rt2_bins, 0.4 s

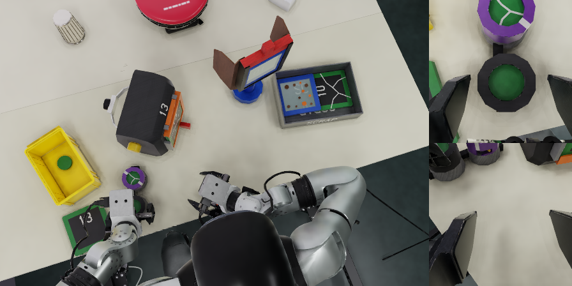R 194 28 65, 54 65 -53, 77 -64 -1, 64. L 195 187 49, 54 -12 -84, -20 -98 1, 72. Camera 81 20 955, 23 -7 -97, -28 -96 0

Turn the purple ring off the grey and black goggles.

0 128 128 128 128 128 128 52 128 128 121 128 128 128 29
